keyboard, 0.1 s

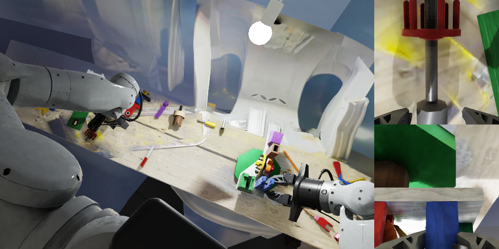R 222 875 129, -67 70 24, -33 0 -94, 22. L -268 951 355, -38 92 10, -76 -37 54, 35. Camera 972, 0 94 33, 100 0 0

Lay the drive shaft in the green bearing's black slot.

R> x22 L> x3
